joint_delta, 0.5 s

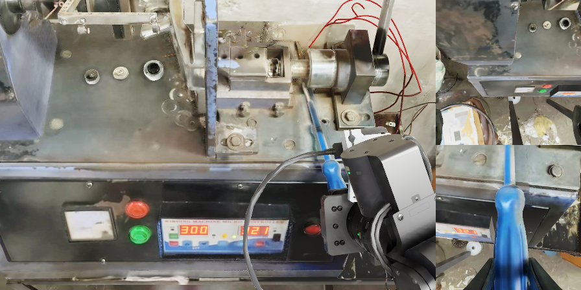R joints 26 53 27 -33 9 16, 220 -153 402, 53 8 -85, 13 -99 -1, 24. L joints 12 77 97 -83 5 11, 276 277 629, 46 1 -89, 2 -100 0, 98. Camera 3 17 1019, 43 -2 -90, 0 -100 2

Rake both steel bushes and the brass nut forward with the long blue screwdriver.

R650557818045459557476
